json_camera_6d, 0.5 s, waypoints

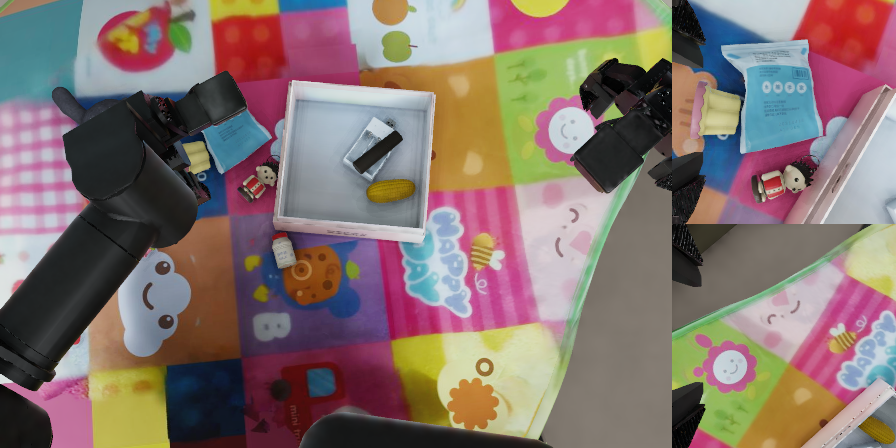R 332 -90 983, 1 20 98, -65 -75 15, 82. L -204 -91 1129, 8 1 100, 47 88 -5, 74. Camera 1133, 0 -22 -98
{"right": {"position": [0.332, -0.090, 0.983], "rotation": [-0.763, 0.634, -0.123, -0.646, -0.747, 0.154], "gripper": 0.082}, "left": {"position": [-0.204, -0.091, 1.129], "rotation": [0.878, -0.474, -0.066, 0.471, 0.881, -0.050], "gripper": 0.074}}

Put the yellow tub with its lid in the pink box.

{"right": {"position": [0.332, -0.090, 0.983], "rotation": [-0.764, 0.634, -0.122, -0.645, -0.748, 0.153], "gripper": 0.082}, "left": {"position": [-0.201, -0.088, 1.156], "rotation": [0.879, -0.471, -0.072, 0.468, 0.882, -0.058], "gripper": 0.034}}
